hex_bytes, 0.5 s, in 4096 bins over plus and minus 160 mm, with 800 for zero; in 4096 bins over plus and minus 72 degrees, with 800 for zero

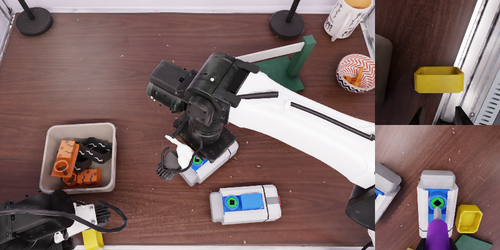R 29 574 221, -3 100 2, -69 -4 72, 22. L -224 625 58, 25 97 8, 31 0 -95, 32. Camera 723, 0 90 43, 100 0 0

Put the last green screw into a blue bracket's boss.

80480C8568117FC80BFFF800800800800800800AA1
